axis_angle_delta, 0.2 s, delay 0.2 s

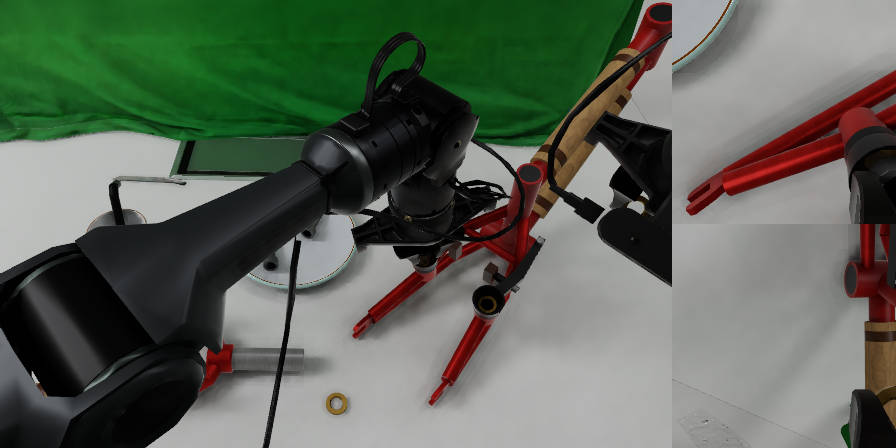R 323 -236 240, 44 -18 -88, 63 76 16, 23. L 376 -76 113, 23 -21 -95, 21 -95 25, 21. Camera 33 40 536, 67 -3 -75, 0 -100 3

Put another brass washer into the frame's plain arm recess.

right position: 0.0 0.0 0.0; rotation: 0.24 0.22 0.95 0.1; gripper: 1.8
left position: 0.1 0.0 -1.0; rotation: 0.25 -0.19 -0.95 55.6; gripper: 1.4
